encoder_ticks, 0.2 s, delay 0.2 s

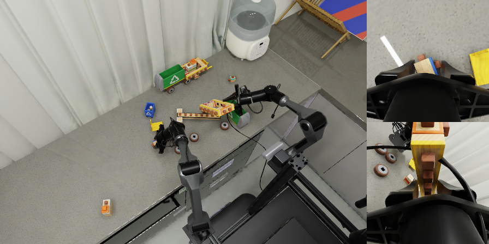R joints -5 85 -60 82 59 23, 367 -139 227, 55 79 -26, 60 -16 79, 31. L joints -22 122 -97 34 63 89, 473 233 44, 29 40 -87, 83 -56 2, 47. Camera -135 486 1302, 43 -30 -85, -58 -81 0
1995,3017,1370,2977,2714,2310,31,1795,3434,943,2438,2765,3064,47

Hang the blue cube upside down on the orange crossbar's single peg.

1995,3017,1370,2977,2714,2310,0,1817,3384,945,2373,2773,2918,2
